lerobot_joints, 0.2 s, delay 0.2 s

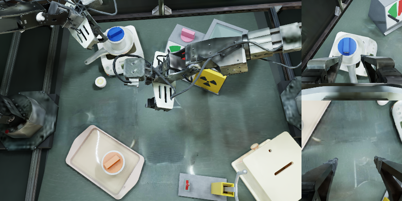R joints -4 13 8 1 36 -2, 28 50 142, 3 52 -85, 100 -2 2, 61. L joints 42 -16 41 -4 29 15, 237 191 158, 35 -47 -81, -86 -51 -7, 38. Camera -222 9 732, 36 5 -93, -3 -100 -7
{"right_j1.pos": -4.2, "right_j2.pos": 13.1, "right_j3.pos": 7.7, "right_j4.pos": 0.7, "right_j5.pos": 36.0, "right_j6.pos": -2.4, "right_grip.pos": 100, "left_j1.pos": 41.7, "left_j2.pos": -16.5, "left_j3.pos": 41.2, "left_j4.pos": -4.5, "left_j5.pos": 29.5, "left_j6.pos": 15.1, "left_grip.pos": 62}

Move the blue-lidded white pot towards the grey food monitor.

{"right_j1.pos": -4.2, "right_j2.pos": 13.1, "right_j3.pos": 7.7, "right_j4.pos": 0.7, "right_j5.pos": 36.0, "right_j6.pos": -2.4, "right_grip.pos": 100, "left_j1.pos": 46.8, "left_j2.pos": -9.1, "left_j3.pos": 33.2, "left_j4.pos": -12.4, "left_j5.pos": 36.6, "left_j6.pos": 24.1, "left_grip.pos": 60}
